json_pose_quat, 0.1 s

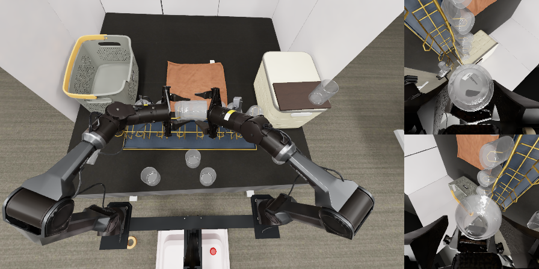R 328 -31 318, 60 63 -50, -66 3 -75, 92. L 328 16 310, 33 -84 -43, 75 -4 66, 67. Camera 0 0 850, 40 -6 -92, -5 -100 4
{"right": {"position": [0.328, -0.031, 0.318], "rotation": [0.496, -0.693, 0.520, -0.058], "gripper": 0.092}, "left": {"position": [0.328, 0.016, 0.310], "rotation": [0.526, 0.713, 0.452, -0.102], "gripper": 0.067}}

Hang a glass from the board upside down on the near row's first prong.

{"right": {"position": [0.326, -0.032, 0.315], "rotation": [0.491, -0.697, 0.520, -0.055]}, "left": {"position": [0.326, 0.016, 0.315], "rotation": [0.531, 0.711, 0.449, -0.102], "gripper": 0.056}}
